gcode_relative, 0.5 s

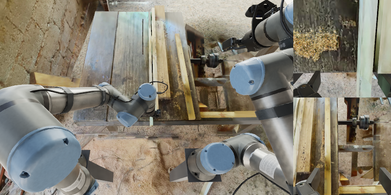R 369 -400 424, 49 -2 -87, -2 -100 1, 87. L 245 -56 13, 0 -1 -100, -1 -100 1, 88. Camera -105 -40 919, 47 -1 -88, -2 -100 1

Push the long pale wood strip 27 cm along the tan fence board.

T2 G91 G1 X29.6 Y-0.7 Z0.0
